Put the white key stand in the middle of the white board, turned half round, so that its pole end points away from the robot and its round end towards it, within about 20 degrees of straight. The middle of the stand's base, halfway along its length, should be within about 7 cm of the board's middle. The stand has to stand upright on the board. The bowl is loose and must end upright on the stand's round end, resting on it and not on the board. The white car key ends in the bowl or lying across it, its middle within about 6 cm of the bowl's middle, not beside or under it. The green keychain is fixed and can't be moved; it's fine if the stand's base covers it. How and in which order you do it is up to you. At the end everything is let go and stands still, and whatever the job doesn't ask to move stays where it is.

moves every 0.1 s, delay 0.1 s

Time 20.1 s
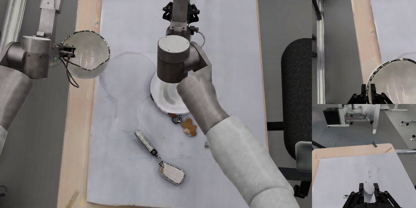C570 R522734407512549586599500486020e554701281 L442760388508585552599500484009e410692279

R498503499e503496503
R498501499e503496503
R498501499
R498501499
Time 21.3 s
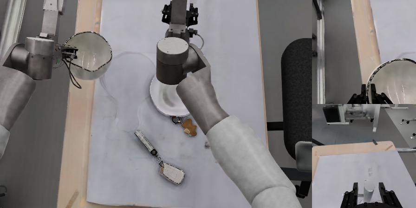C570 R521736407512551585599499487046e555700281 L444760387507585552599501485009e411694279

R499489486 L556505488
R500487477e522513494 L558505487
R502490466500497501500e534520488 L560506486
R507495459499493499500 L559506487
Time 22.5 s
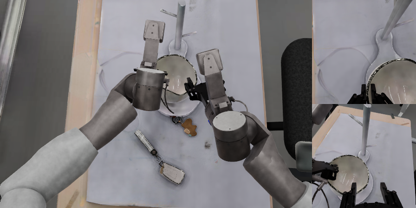C570 R533747356483565574597497525049e600716252 L502770373507585553599501485009e442707282

R527525445494486497500 L501522498
R528525445494486497500 L500518498
R525523449494487497500 L502510499
R524522454495489496500 L501506499
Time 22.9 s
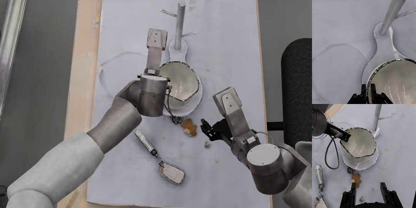C570 R541757334469572563589498545049e618707237 L503778372507585552599500486009e445709281

R517515468497492498500e519478479 L501502500
R512510478498495499500
R506502492 L502500500
R503499499 L502500500
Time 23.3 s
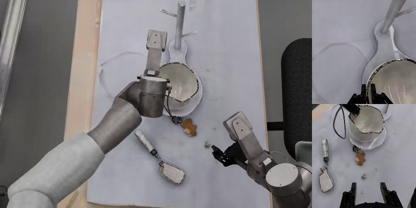C570 R547764321465575555584499555049e626699230 L503779372507585552599500486009e445709281

R500497503 L502500500
R500497503 L502499500
R500497503 L502499500
R500497503
R500497503
R500497503
R500498502
hold
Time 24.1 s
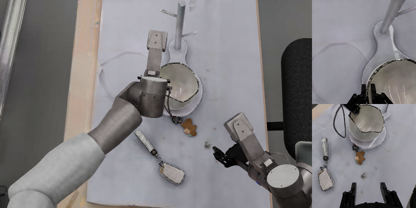C570 R547764321465575556584499555049e626698229 L503779372507585552599500486009e445709281

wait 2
L500500500500499500531
L500500500500499500531
L499500500500500500525
L498502499500500500507
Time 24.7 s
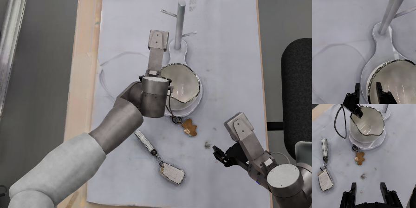C570 R547763321465575556584498555049e626698229 L504779372508585553599500486036e446709281

L497502499
L497503499
L496504499
L496501498
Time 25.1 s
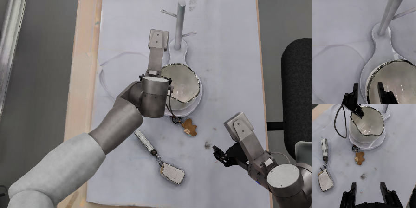C570 R547763321465575556584498555049e626698229 L504778372508584553599500485039e445709281

L496498498
R494503500499499499500 L496486496
R488506500 L496476494
R472513499498497499500 L488469489502501499500
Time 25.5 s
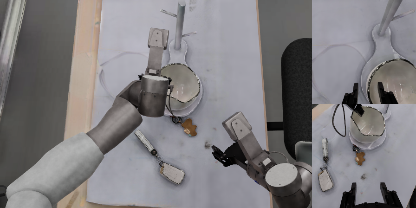C570 R546764322465575556583498555049e625700231 L504774371507585553599500486039e443709280

R461519498497496499500 L479468483504502499500
R448522499496495499500 L461475474506503499500
R445524499496494499500 L453480467509505498500
R441524499496494499500 L443485462510506498500
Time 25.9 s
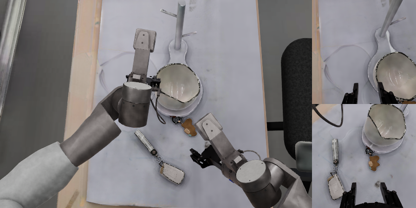C570 R530771322464579550580498560049e615711237 L494760365512580559598499482039e427710274

R442526499496494498500 L442486460510506498500
R446523499497495499500 L440486460510506498500e430482440
R452521499497495498500 L441486459510506498500e435469436
R467515499497497498500 L444489461509505498500
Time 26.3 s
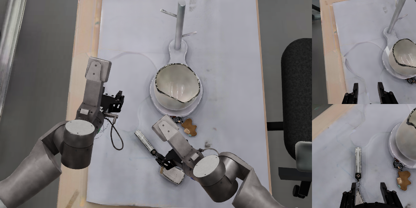C570 R508781322462581544575500566049e599720247 L472752351522568570596498472039e398705255

R478509500498498499500 L447490464508505499500
R492506500 L460494472505503501500
R497503499 L471499481503502502500
R500502499 L487501490
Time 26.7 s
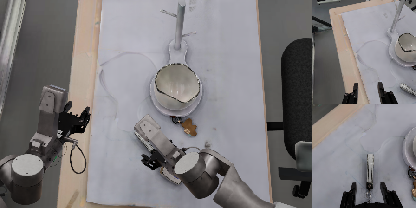C570 R501784322462583541574500567049e592722250 L455747340528559576594499466039e381687237

L492504496
R501502499 L498503498
R500502499 L498502499
R501502499 L498502499
R500501498 L498502499
R500501498 L497503499
R501501498 L497503499
R501502499 L497502499
R501502499 L497502500
R501502499 L498502500
R501502499 L498502499
R501502499 L498502499
R501501499 L498502500
R500501499 L498502500
L498502500
L498502500
L498502500
L499502499
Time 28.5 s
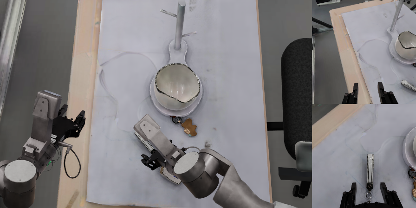C570 R501784322462583541574500567049e591722251 L453747338529558576594500465039e379684235

L499501499
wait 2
R500503501
R500505502
R500505503
R500505503501499500500
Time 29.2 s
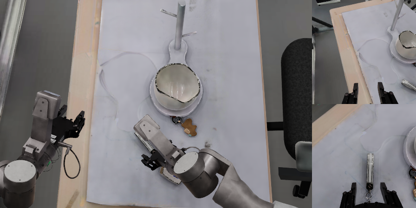C570 R501785323462583541574500568049e591722251 L453747338528559576594500465039e379684235

R500505503
R501506502
R502506503
R501507503e502496506
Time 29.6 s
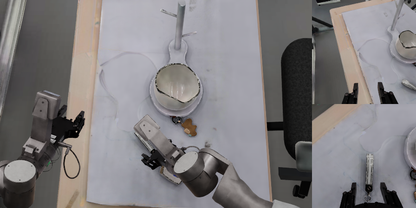C570 R501787324462583541573500568049e591722252 L453747338528559576594500465039e379684235

R500506503e501496506
R502506503
R502506502500499500500
R501507501
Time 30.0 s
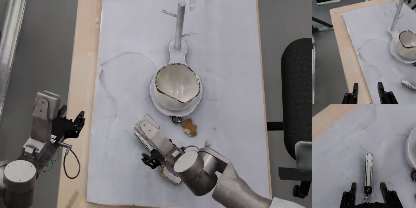C570 R500790324462583541573500568049e591721253 L453747338528559576594500465039e379684235

R501507502
R501506501
R500505500
R500505500
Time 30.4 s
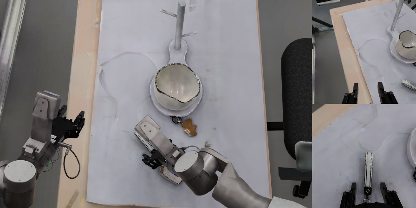C570 R501792325461583541573500569049e591721254 L453747338528559576594500465039e379684235

R500504500
hold
hold
hold
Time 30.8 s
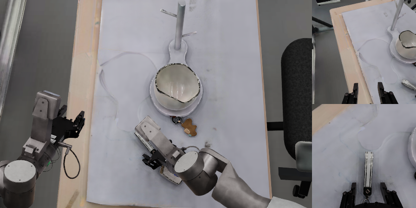C570 R501794325462583541573500569049e591721254 L453747338528559576594500465039e379684235

hold
R500500500500500500460
R500500500500500500460
R500500500500500500463
R500500500500500500483
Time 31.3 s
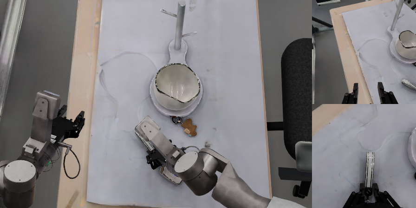C570 R501794325461583541573500569016e591721254 L453747338528559576594500465039e379684235

R500500500500500500486
R500500500500500500486
R500500500500500500486
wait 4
R500494500
R500489500
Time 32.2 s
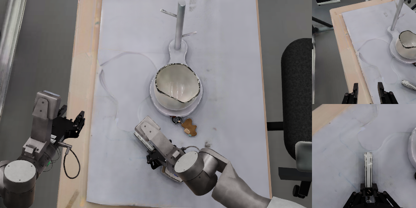C570 R501793325462583541572500569015e591721254 L453747338528559576594500465039e379684235

R501475507502502502490
R504466514503503502490
R507459526507506504490
R509456536510508506490
